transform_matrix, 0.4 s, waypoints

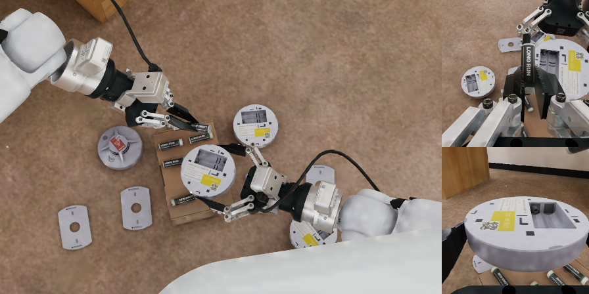R 365 24 215, 49 85 -17, 87 -50 1, 97. L 428 33 282, -33 -71 -63, -91 40 3, 13. Camera 102 37 1192, 30 -5 -95, -16 -99 0
right matrix: 0.078 0.866 0.495 0.365 0.150 -0.501 0.852 0.024 0.986 0.007 -0.169 0.215; gripper: 0.097
left matrix: -0.232 -0.915 -0.330 0.428 -0.583 0.403 -0.706 0.033 0.779 0.029 -0.627 0.282; gripper: 0.013

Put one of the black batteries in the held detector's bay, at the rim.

right matrix: 0.078 0.866 0.494 0.365 0.152 -0.500 0.853 0.024 0.985 0.009 -0.170 0.216; gripper: 0.056
left matrix: -0.266 -0.883 -0.386 0.400 -0.521 0.469 -0.713 0.021 0.811 0.012 -0.585 0.274; gripper: 0.000
